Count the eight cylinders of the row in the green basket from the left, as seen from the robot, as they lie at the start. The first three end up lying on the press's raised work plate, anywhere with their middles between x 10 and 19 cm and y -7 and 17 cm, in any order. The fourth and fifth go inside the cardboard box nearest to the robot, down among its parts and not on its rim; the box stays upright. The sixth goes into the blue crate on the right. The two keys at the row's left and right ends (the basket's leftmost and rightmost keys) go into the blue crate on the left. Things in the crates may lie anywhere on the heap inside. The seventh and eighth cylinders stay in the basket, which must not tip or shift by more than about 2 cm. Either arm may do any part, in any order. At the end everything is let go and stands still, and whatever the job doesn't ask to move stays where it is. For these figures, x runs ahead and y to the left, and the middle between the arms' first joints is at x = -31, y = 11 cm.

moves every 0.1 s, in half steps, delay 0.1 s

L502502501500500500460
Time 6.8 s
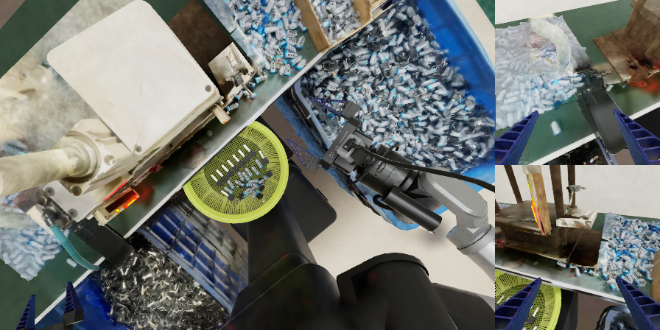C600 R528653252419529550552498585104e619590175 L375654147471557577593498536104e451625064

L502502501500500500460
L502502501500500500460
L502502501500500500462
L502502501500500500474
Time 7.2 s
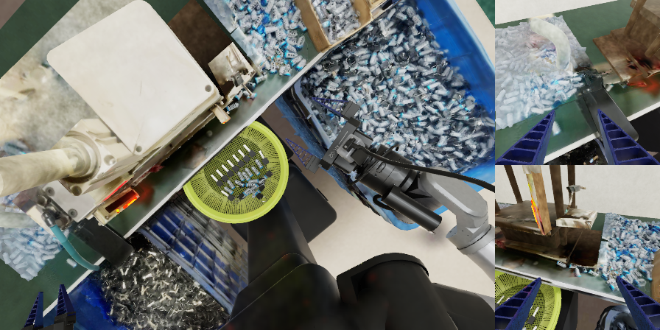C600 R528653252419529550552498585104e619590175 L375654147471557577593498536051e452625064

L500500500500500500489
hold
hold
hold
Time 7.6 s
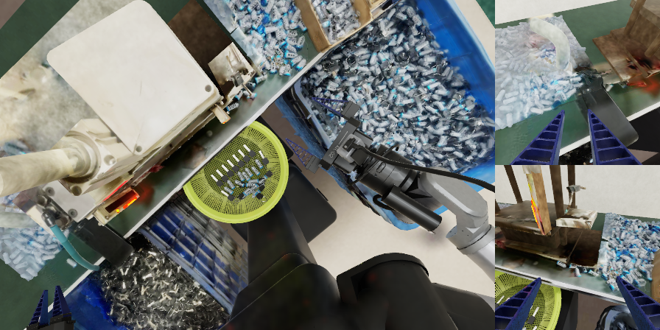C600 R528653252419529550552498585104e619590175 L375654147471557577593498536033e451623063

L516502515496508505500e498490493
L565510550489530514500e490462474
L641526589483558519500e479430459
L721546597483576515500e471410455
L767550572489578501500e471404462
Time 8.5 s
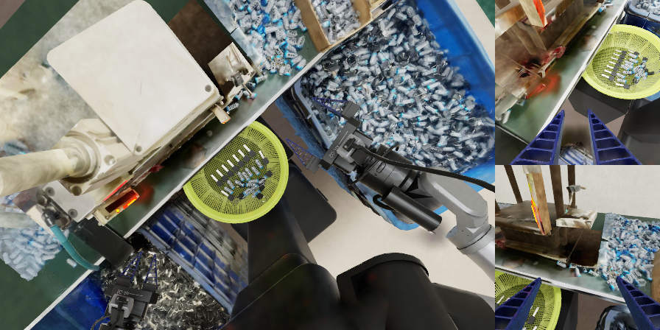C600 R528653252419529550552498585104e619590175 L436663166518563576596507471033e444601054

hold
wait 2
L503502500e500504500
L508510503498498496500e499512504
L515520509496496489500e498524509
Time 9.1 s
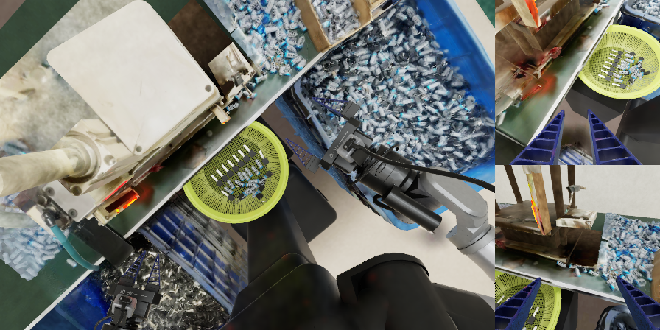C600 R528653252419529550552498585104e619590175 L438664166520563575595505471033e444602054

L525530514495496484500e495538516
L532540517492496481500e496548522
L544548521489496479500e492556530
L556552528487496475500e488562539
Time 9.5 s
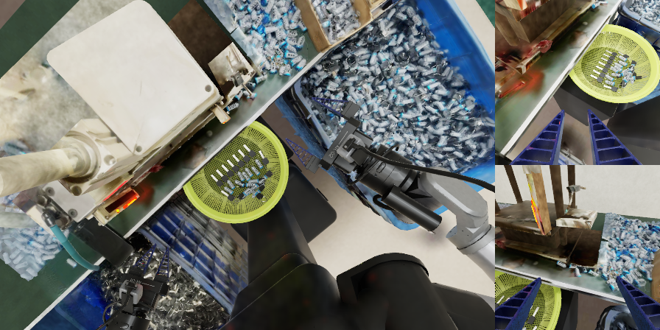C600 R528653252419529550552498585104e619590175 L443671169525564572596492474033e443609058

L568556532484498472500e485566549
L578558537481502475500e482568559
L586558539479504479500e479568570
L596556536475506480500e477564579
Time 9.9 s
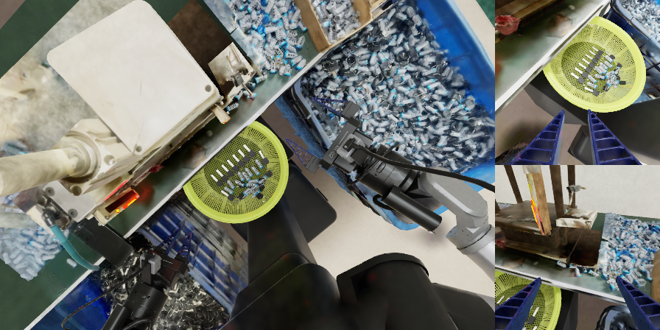C600 R528653252419529550552498585104e619590175 L458683175536568564593471478033e440622068

L598556533473510486500e476560587
L595556528472512494500e477552596
L587554519473512502500e476542600
L576552513473514509500e477534601
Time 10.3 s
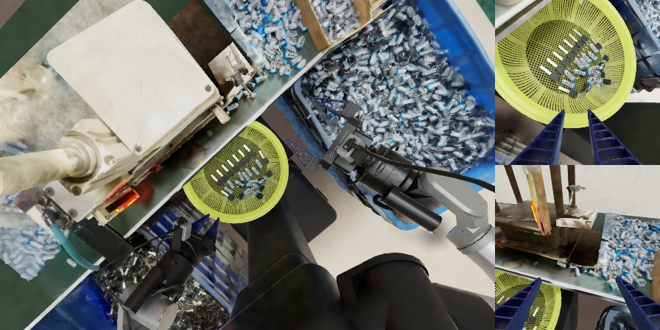C600 R528653252419529550552498585104e619590175 L479696181544578545590460481033e435634088

L562550508475514516500e479526605
L542546507480512523500e482516602
L526544502484510528500e486506597
L509538505488510531500e486500593
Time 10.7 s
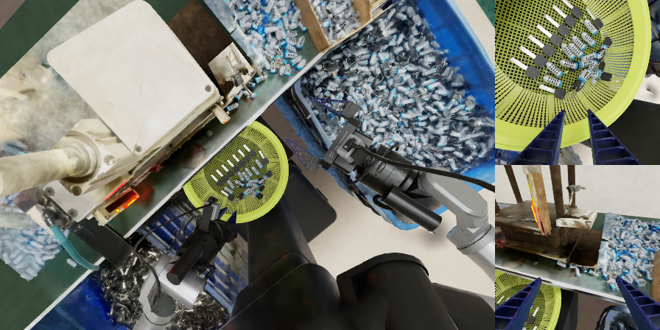C600 R528653252419529550552498585104e619590175 L488706182534590528594470481033e432638108

L495532506494508534500e490494585
L484526511497506533500e493492575
L481520511500506530500e497490563
L479514514503504525500e498490552
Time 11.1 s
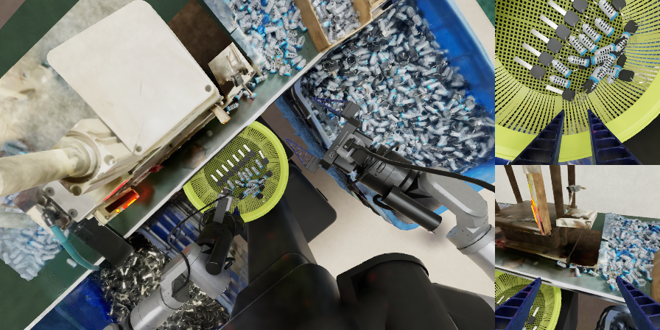C600 R528653252419529550552498585104e619590175 L486711183514596525597491478033e430637122

L481510511504502518500e498490536
L490506507501502511500e499494522
L495502504e500498510
hold
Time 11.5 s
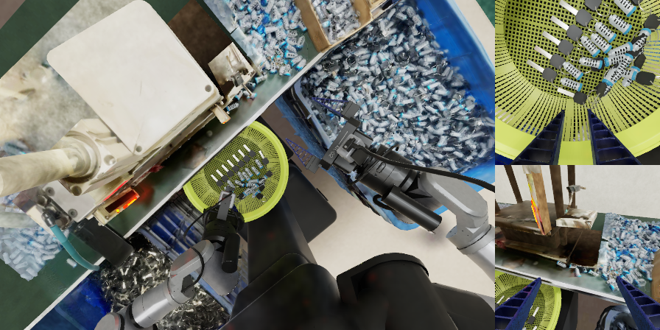C600 R528653252419529550552498585104e619590175 L484713185507596525597499477033e430636128

hold
hold
hold
hold
hold
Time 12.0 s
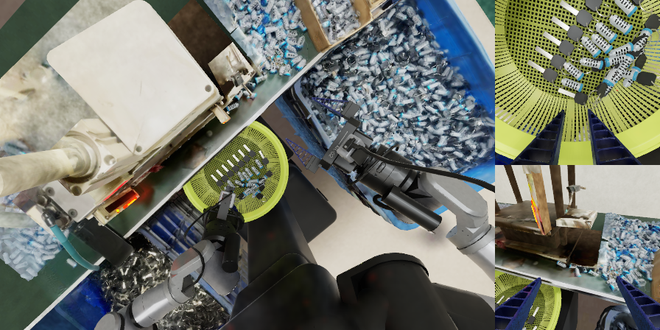C600 R528653252419529550552498585104e619590175 L483713185506596526597500477033e430636129

hold
L502504501
L504508501
L506510499
L508510499
L507510498500502497500
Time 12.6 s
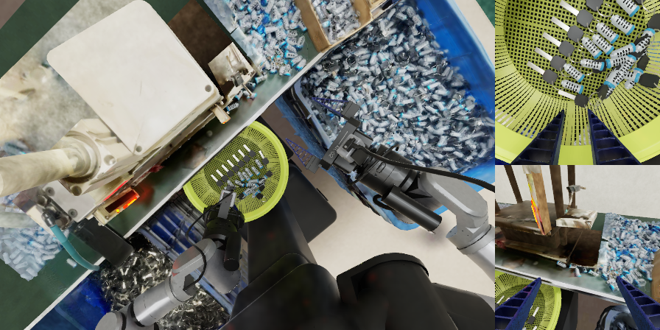C600 R528653252419529550552498585104e619590175 L483714185505596526597501477033e431636129

L507510498
L504512495
L504512495500502500500
L504512498
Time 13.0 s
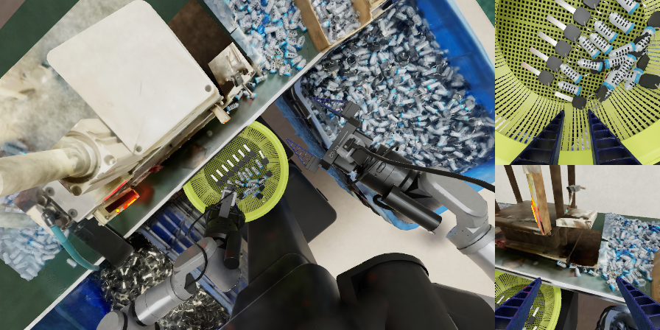C600 R528653252419529550552498585104e619590175 L484716185506596526597500476033e431637129

L504508498
L502508497
L504510498
L502512497
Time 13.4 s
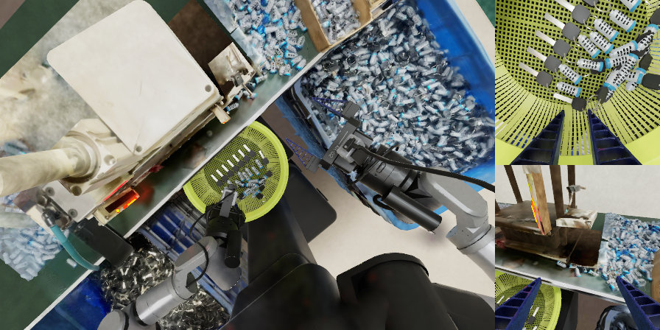C600 R528653252419529550552498585104e619590175 L484718185506596526597500475033e432637128

L504510498
L504510498
L504510498
L502510497
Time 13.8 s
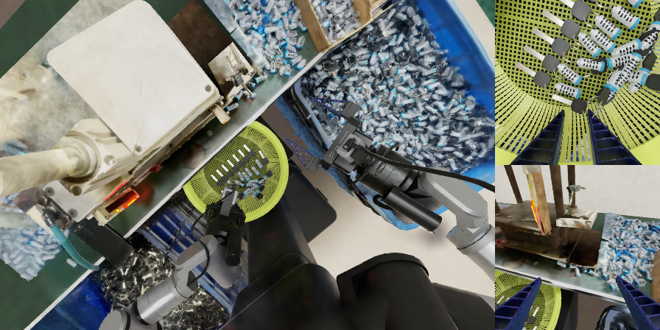C600 R528653252419529550552498585104e619590175 L484720185506596526597500475033e432638128

L501508498
L504508498
L504508498
L504508498
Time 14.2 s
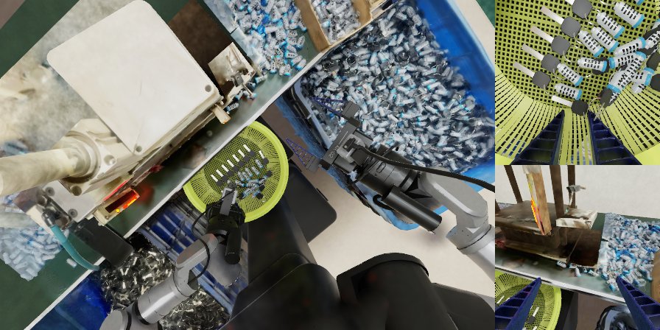C600 R528653252419529550552498585104e619590175 L484721185506596526597500475033e432638128

L503508500
L504508498
L500500500
hold
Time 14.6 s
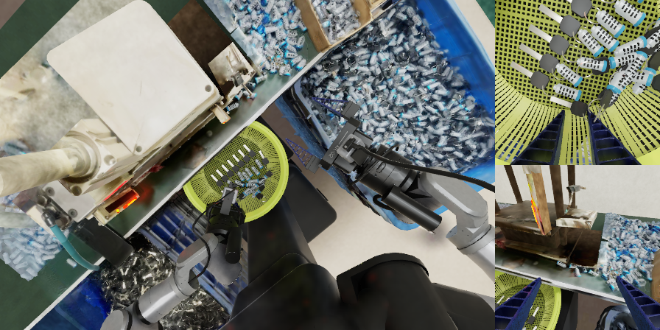C600 R528653252419529550552498585104e619590175 L484722185506596526597500475032e433638128

L500496497
L500494497
L500496497
L500498500500500500467
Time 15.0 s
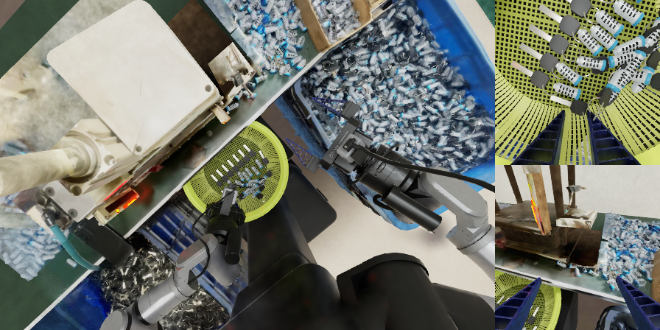C600 R528653252419529550552498585104e619590175 L484721185507596526597500475032e432638128

L498498499500500500467
L498498499500500500477
L500500500500500500477
L500500500500500500477
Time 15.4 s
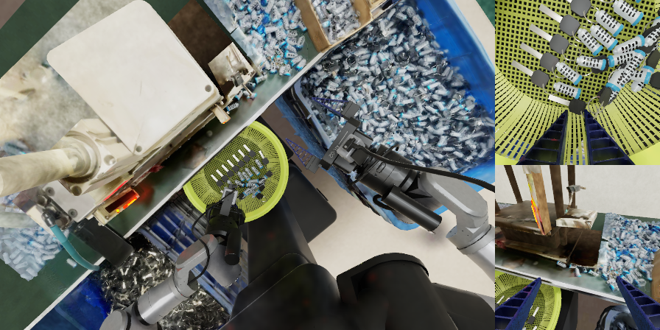C600 R528653252419529550552498585104e619590175 L484721185507596526597500475024e432637128

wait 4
L500472500
L500446500
L491418495500502500490
L478404486500506500490
L455412470502514501490
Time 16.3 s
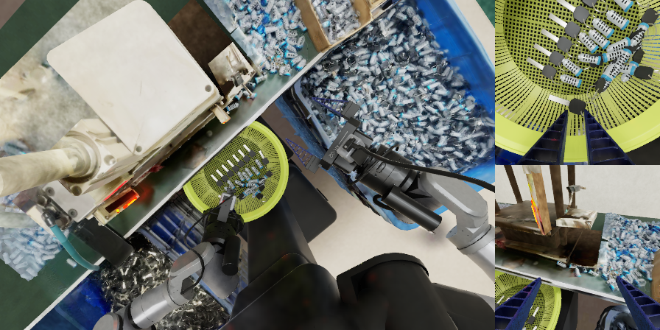C600 R528653252419529550552498585104e619590175 L482706182507597524596500474024e426632127

L436426456500520500490
L426434445499520502490
L429434451500520500490
L443444456500516500490
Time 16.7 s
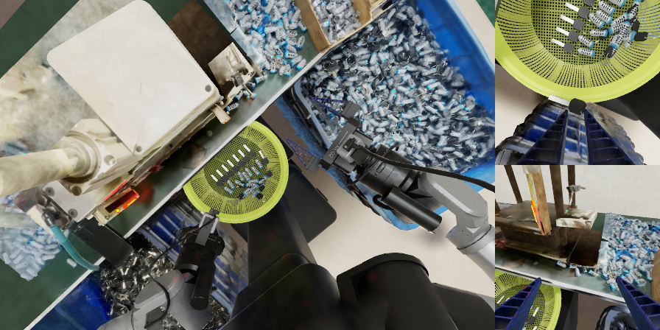C600 R528653252419529550552498585104e619590175 L468693171510597521591500459024e414619118

L449454468502512501490
L476474482501508498490
L491492498
hold
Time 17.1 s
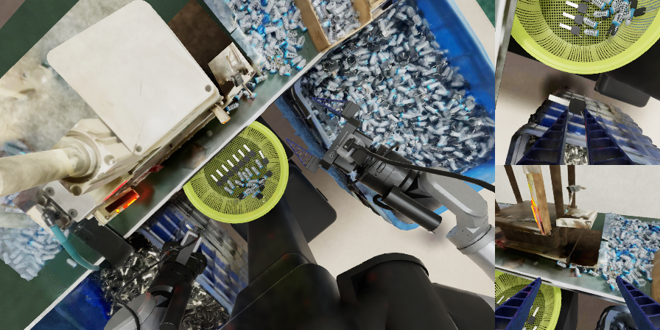C600 R528653252419529550552498585104e619590175 L461687167511597522589500455024e408609111

hold
hold
L493512492497500500490e499498494
L466544469493496502490e498488473
L427586428485490506490e497476445
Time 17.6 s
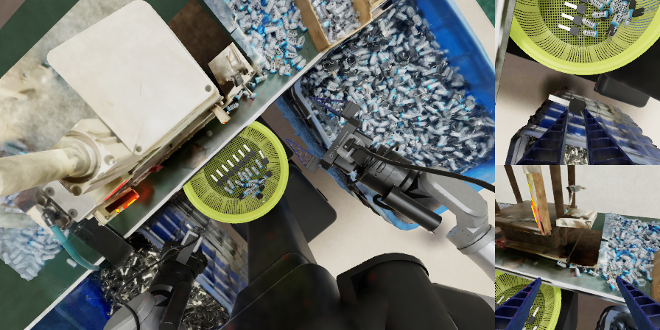C600 R528653252419529550552498585104e619590175 L460689166511597521589500455024e407608109

L394618375479488511490e500466424
L374626322473490515490e505454415
L369614270468494516490e509446413
L380586243468498516490e514440420
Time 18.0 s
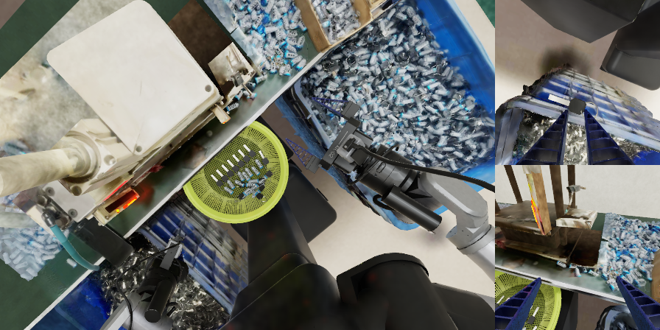C600 R528653252419529550552498585104e619590175 L438711140502600508592502460024e408600095

L401552242469502511490e517442432
L432520281472504506490e515452451
L460504358482504504490e510468470
L490500441493502500490e504488488
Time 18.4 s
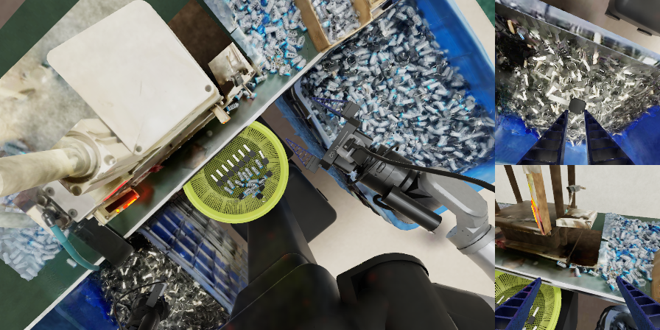C600 R528653252419529550552498585104e619590175 L419720094494599489591501458024e410590082

L500500487
hold
L501500496
L501500496
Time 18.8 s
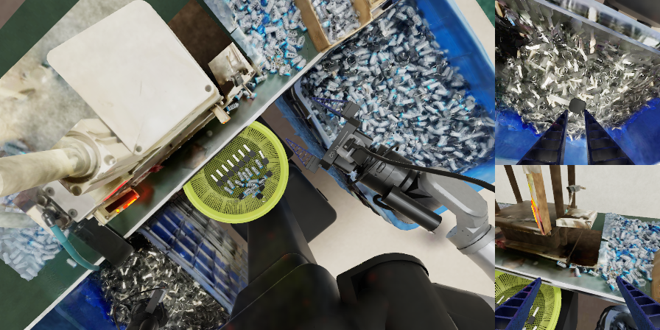C600 R528653252419529550552498585104e619590175 L419720090494599488590500457024e411589081

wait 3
L500504497e500504500
L498518493498498499490e500514503
L497534488495494496490e500528507
L495550486496492495490e501542511
L491560485496490495490e503550512
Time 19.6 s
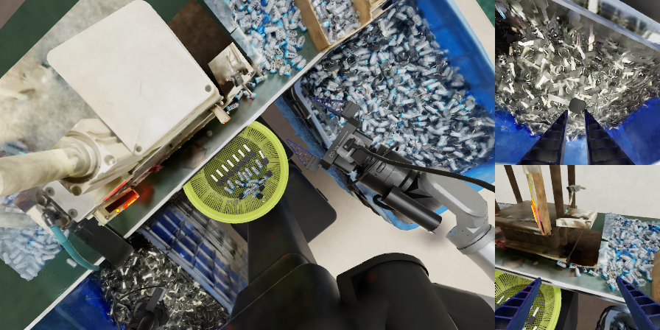C600 R528653252419529550552498585104e619590175 L418725088497599485592497460024e411593082

L489570484496486495490e509558515
L488576493501482496490e513564515
L486578495502480497490e518566516
L484576498503478500490e522568517
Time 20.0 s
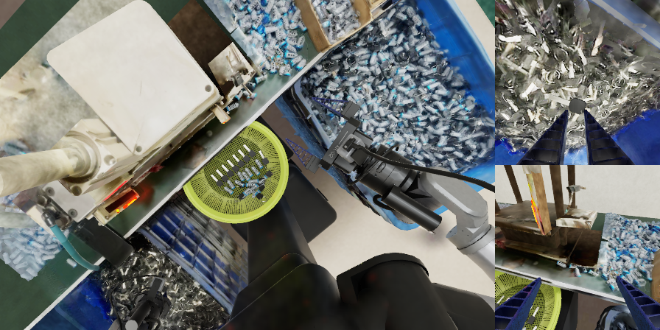C600 R528653252419529550552498585104e619590175 L417739086503599485595492470024e413605085

L483574502505478504490e526568515
L484568505506478505490e529562515
L485562503506478505490e532558514
L483552502507480508490e530550513
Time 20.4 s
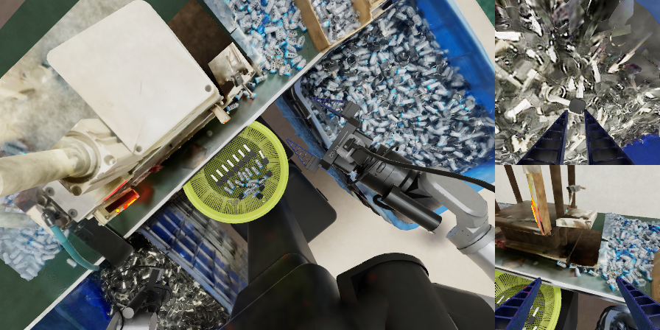C600 R528653252419529550552498585104e619590175 L414755087504599490599495487024e419619089

L484540501505484509490e525540510
L488528499502488507490e521528506
L494516501502492504490e514518505
L499508502e506508502
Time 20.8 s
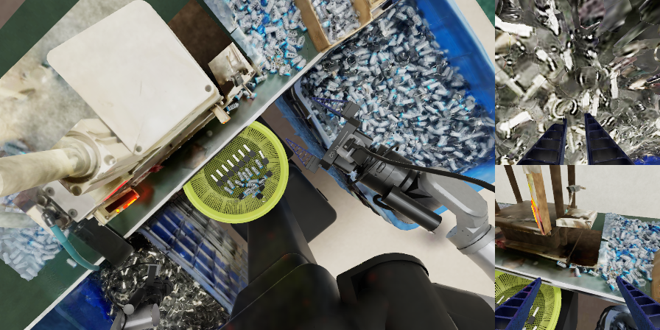C600 R528653252419529550552498585104e619590175 L411761087500600493600500496024e423625090

L503504500
L504502501
L503500502
L505500504
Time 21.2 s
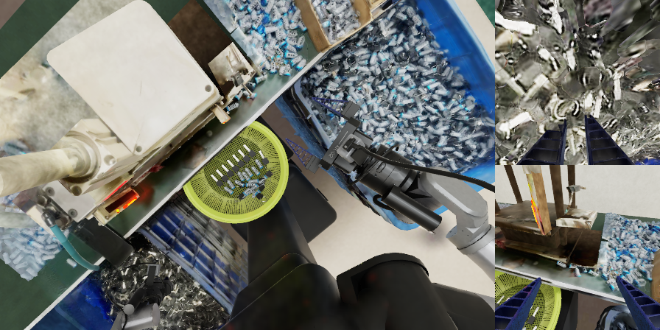C600 R528653252419529550552498585104e619590175 L411761086499600493600500496023e423626090

L505502504
hold
hold
hold
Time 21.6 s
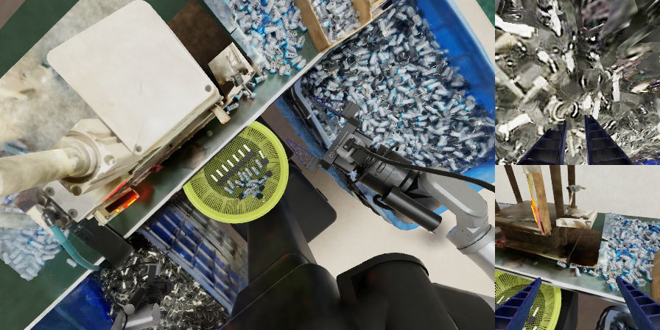C600 R528653252419529550552498585104e619590175 L411762087499600493600500496023e423626090

L500500500500500500514
L500500500500500500508
L500500500500500500506
hold
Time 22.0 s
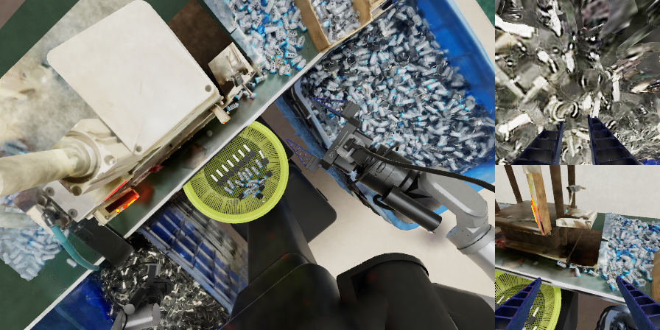C600 R528653252419529550552498585104e619590175 L411762087499600493600500496032e423626090

hold
hold
L505474504
L510448510
L511420521
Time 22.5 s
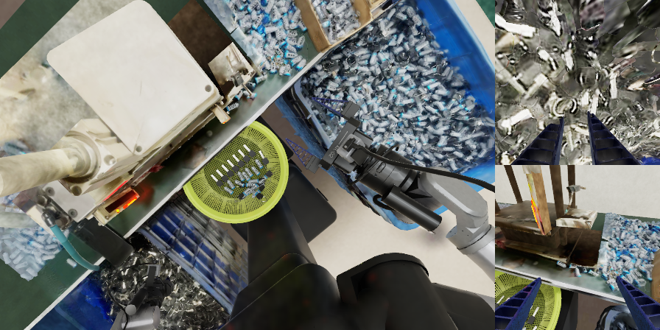C600 R528653252419529550552498585104e619590175 L412758087499600492600501496031e422622088

L516406535
L513398543
L515398549
L520404556
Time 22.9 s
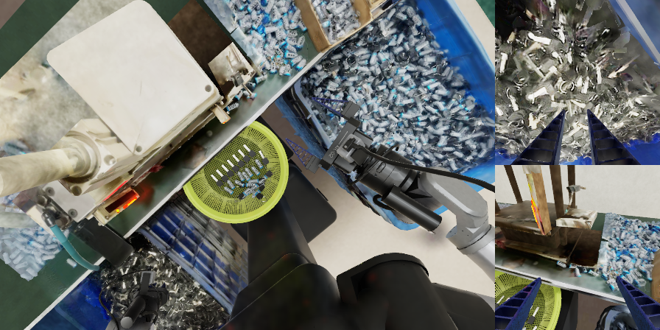C600 R528653252419529550552498585104e619590175 L414739092499600492600500497031e416606080

L524408564
L535420572503518500500
L538426575503534500500
L548434582502534497500
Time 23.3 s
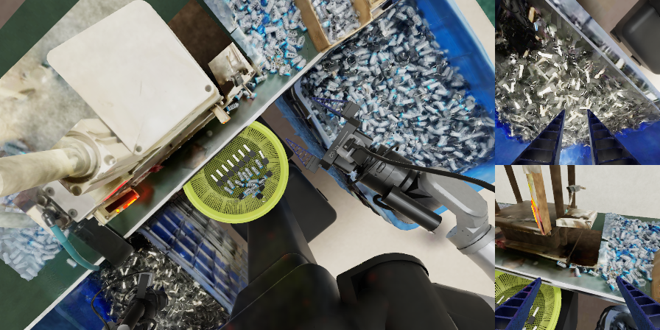C600 R528653252419529550552498585104e619590175 L421720105499600492599500486031e413595080

L548436582503532500500
L551438585503530500500
L555438586503530500500
L552438586503530500500
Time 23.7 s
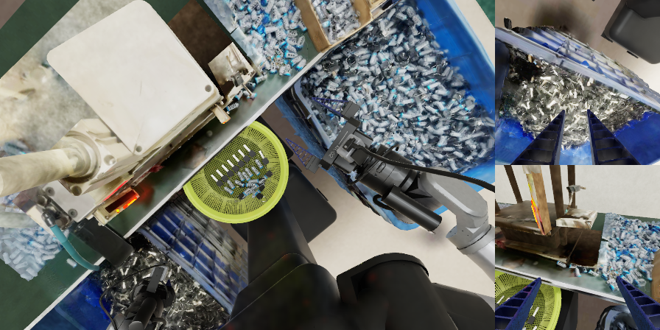C600 R528653252419529550552498585104e619590175 L430709119497600492594500467031e411595083

L553438581503530500500
L542448570503526500500
L535458560503522500500
L517476533502512501500
